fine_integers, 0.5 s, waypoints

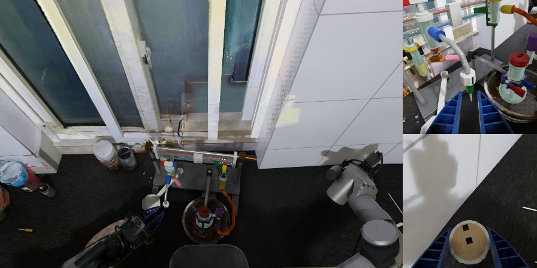R 482 -625 119, 43 -56 -71, -79 -62 0, 48. L 319 139 182, 68 -69 -25, -72 -69 -7, 21. Camera 45 -24 1316, 45 1 -89, -1 -100 -2
48160,-62501,11907,23603,-11479,9762,4786,31877,13926,18206,19866,-9180,15898,2063

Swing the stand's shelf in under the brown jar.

48159,-62510,11914,23574,-11490,9787,427,39634,23627,14137,17757,-10346,16734,2187
